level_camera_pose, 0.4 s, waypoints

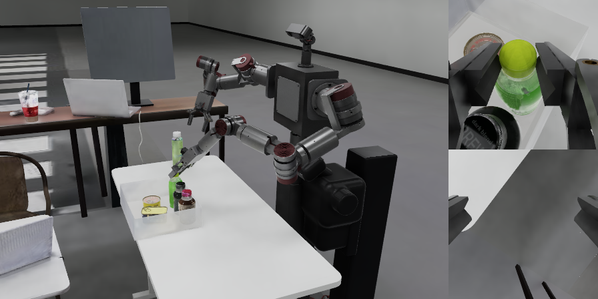R -154 697 2234, -31 95 -8, -84 -23 49, 82. L -201 700 1629, -56 70 44, 62 1 79, 28. Camera 853, 0 34 94, 100 0 0
R461674809469595492416477549082 L450675657444570544562501579028

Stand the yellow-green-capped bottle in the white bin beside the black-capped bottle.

L450675657444570544562500579048
